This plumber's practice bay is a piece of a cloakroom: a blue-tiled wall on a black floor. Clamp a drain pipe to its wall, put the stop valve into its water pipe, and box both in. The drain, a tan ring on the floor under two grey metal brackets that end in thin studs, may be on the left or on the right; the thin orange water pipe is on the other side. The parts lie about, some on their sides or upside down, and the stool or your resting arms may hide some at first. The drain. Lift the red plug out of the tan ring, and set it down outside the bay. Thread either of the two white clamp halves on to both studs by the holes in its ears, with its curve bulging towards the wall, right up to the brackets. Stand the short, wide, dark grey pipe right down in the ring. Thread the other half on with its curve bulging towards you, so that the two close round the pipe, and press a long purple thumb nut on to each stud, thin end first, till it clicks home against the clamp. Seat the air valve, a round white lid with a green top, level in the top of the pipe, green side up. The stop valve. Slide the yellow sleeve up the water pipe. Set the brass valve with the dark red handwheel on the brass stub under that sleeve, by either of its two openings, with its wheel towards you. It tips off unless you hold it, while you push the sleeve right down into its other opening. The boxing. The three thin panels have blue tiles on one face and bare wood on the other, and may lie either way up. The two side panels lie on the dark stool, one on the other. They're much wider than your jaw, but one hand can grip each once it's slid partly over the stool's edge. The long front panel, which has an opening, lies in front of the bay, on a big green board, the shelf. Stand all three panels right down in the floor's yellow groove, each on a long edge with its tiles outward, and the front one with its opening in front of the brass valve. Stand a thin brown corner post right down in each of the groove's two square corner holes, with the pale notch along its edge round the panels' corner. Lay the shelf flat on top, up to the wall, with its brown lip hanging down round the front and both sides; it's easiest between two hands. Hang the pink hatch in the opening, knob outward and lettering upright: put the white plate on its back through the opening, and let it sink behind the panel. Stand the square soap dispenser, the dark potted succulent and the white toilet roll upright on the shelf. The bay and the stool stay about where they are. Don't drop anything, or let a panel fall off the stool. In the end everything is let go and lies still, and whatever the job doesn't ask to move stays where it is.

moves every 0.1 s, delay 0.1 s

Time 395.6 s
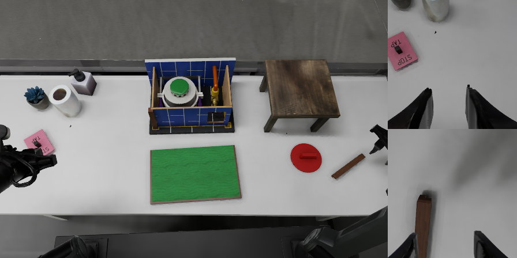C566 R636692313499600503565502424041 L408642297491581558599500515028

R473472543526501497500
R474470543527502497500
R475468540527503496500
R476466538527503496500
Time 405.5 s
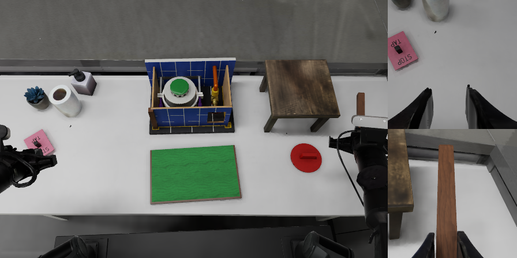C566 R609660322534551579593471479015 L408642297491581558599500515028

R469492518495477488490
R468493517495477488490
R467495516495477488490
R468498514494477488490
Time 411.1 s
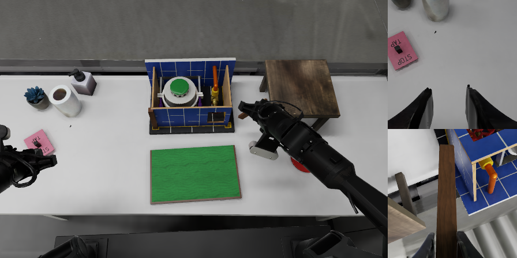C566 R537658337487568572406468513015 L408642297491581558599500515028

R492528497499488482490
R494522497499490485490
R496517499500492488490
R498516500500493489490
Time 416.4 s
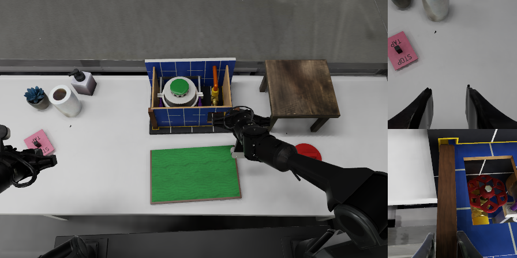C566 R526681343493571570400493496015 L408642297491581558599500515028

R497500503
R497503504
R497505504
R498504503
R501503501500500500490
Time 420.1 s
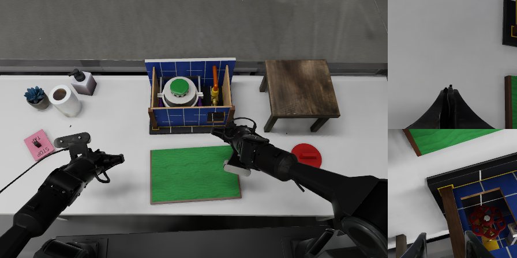C566 R526685331494581558404480518021 L436680309503582557598486514000

R503510486493512512486 L532520498501512496500
R503509486493513512500 L532520493500512495500
R502509486493513512500 L533521489499512495500
R502509486493513512500 L532520487499512495500
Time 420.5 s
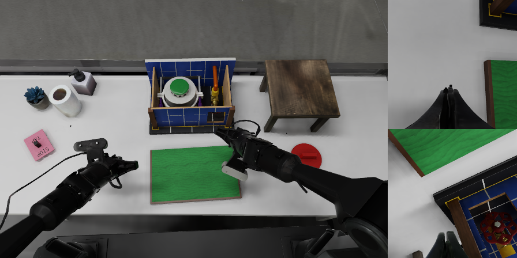C566 R527687328493584554410472532000 L446689308514583554598480506000

R502509486493513513500 L532519483498512494500
R501509486494513513500 L532519479497512493500
R501509487494513513500 L531518478496512493500
R500509486493516514500 L522510485498509495500
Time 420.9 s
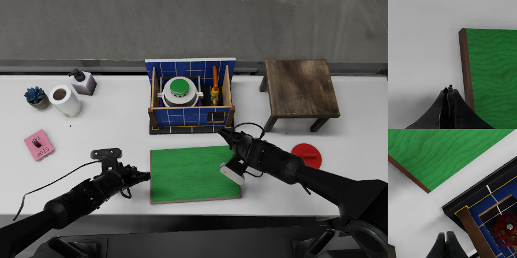C566 R528689325490586549418465545000 L455696302525584548596472498000

R500509485492518516500 L513502493500506497500
R499509484491520517500 L506498497501505499500
R499509484491521517500 L504498498502504500500
R498509485491521517500 L503498498502504501500
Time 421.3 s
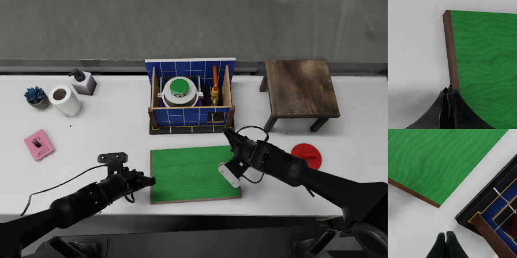C566 R528691322487588545431459559000 L459699300530584545595468496000

R498509485492521518500 L502498498502504501500
R498508486492521518500 L502498498501503500500
R497507487492522518500 L501498499
R497506488492522517500 L501497500
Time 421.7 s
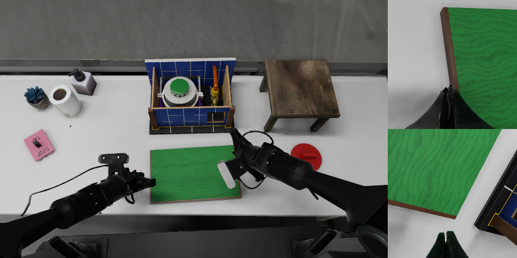C566 R529693317483590540454456577000 L459699299530584545595469493000

R497506488492523517500 L501498501
R497505489492523517500
R497505490492523517500
R497504491493524517500
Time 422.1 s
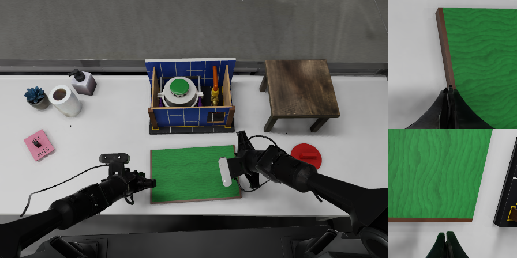C566 R529694314479590537479459589000 L460698299532584545595469491000

R497504492493524517500
R498503493493524517500
R498503493493524517500
R498503494494525517500
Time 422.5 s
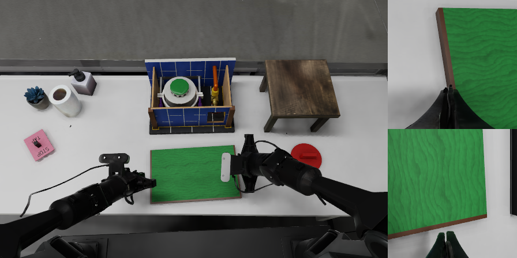C566 R530695311475590535505465594000 L460698299532584545595469491000

R499503495494525516500
R499503497494526516500
R500502497494526515500
R501502498494526515500
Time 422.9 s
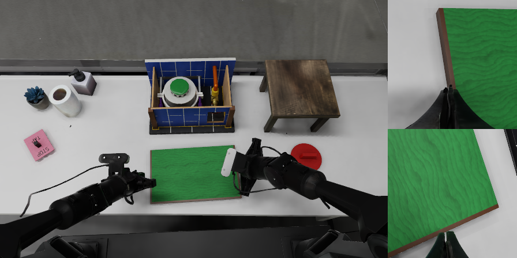C566 R530696309471589535531474592000 L460698300532584545595469492000

R502502498494526515500
R503502499494526515500
R503502500494527515500
R504502501495527514500
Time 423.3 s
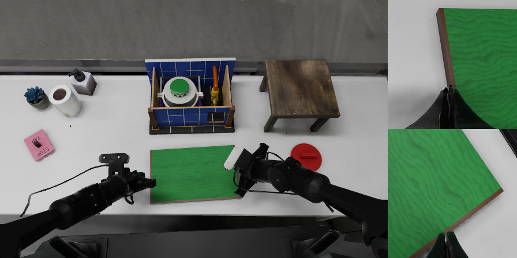C566 R531697308468588535554486583000 L460698300532584545595469492000

R505502501495528513500
R507502501495528513500
R508502501495527513500
R509503502495526512500
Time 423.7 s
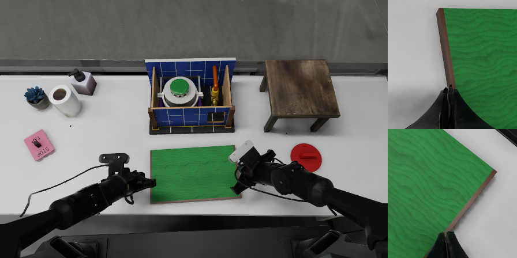C566 R533697307467587537575499567000 L460698300532584545595469492000

R509503502495527512500
R510503502495528512500
R510503502495528512500
R511503502495528512500
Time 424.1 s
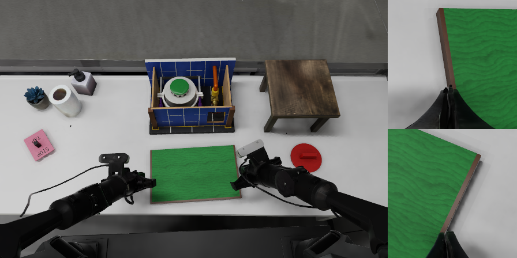C566 R536698306468586540588512546000 L460698300532584545595469492000

R511504502496528512500
R509503503498521508500
R507503503499514505500
R505502504500508502500
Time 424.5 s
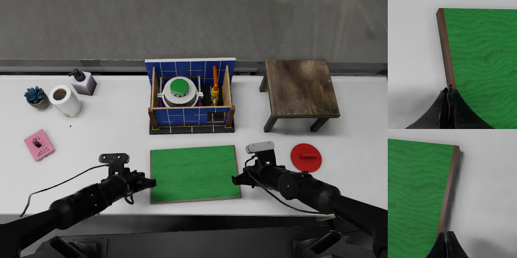C566 R537698305468585542594523525000 L460698300532584545595469492000

R505502503500506501500
R505502503501506501500
R504502503501505501500
R503502502501504501500
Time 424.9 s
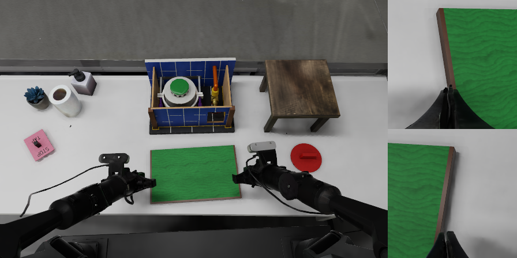C566 R538698305469585543595524522000 L460698300532584545595469492000

R502502501
R502502501
R501501500
hold
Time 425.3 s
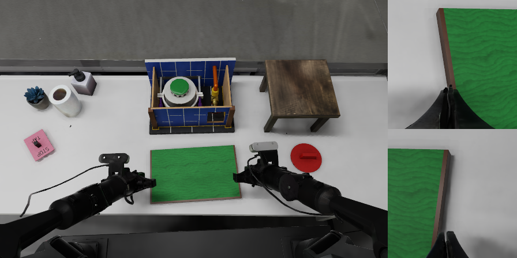C566 R539698306469584545595524519000 L460698300532584545595469492000

hold
hold
hold
R504514499499501496500 L502510500
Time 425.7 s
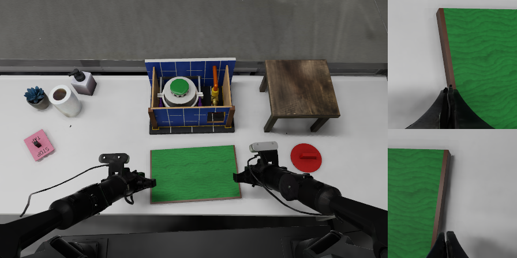C566 R539699306469584545595524519000 L460698300532584545595469492000

R507526499499502494500 L503520501
R506523499499502494500 L502519501
R496517500500500500500 L501518500
R488513501502497503500 L502517499501500501500
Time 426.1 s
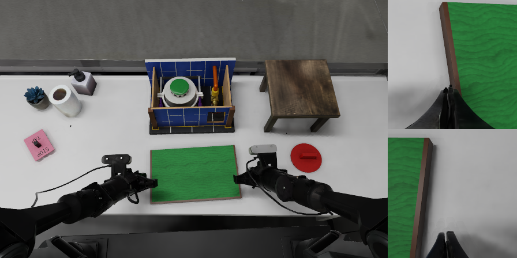C566 R541705306475586545597519517000 L460703300531584545595469492000

R484512499501497506500 L503516499
R484511496500496506500 L503513499
R488506497499497504500 L503508499
R492502498 L502504498
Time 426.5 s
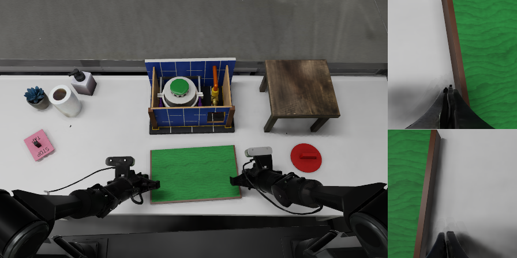C566 R538709306472585544596522519000 L461708301531584545595469492000

R493498501 L503500499
R491496503 L505498500
R491495504 L506497501
R491495504 L506496502
